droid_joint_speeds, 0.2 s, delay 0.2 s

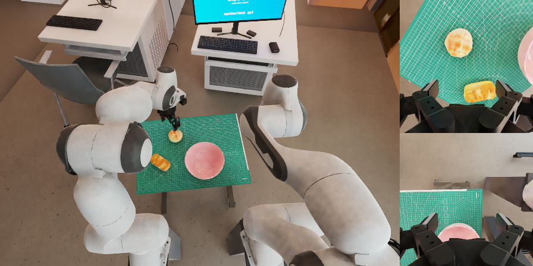R joints -1 -40 1 -154 -1 112 45, 326 -253 338, -3 -2 -100, -100 -1 3, 85. L joints 0 14 -13 -121 7 124 -14, 517 147 190, -16 9 -98, -74 -67 6, 85. Camera -94 14 1134, 50 -2 -86, -6 -100 -2

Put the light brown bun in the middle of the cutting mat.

[0.00, 0.00, 0.00, 0.00, 0.00, 0.00, 0.00, 0.00, -0.15, 0.48, 0.08, 0.51, 0.06, -0.16, -0.46, 0.00]
